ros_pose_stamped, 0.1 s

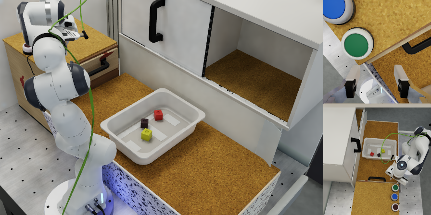R 187 425 285, 1 2 -100, 85 -52 0, 57. Camera -620 -923 1254, 58 50 -64, 69 -72 5
pose: {position: {x: 0.1866, y: 0.4250, z: 0.2849}, orientation: {x: -0.872, y: -0.490, z: -0.011, w: 0.005}}
gripper: {position: 0.0574}

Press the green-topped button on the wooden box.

pose: {position: {x: 0.1838, y: 0.4367, z: 0.2852}, orientation: {x: -0.874, y: -0.486, z: -0.008, w: 0.004}}
gripper: {position: 0.0582}
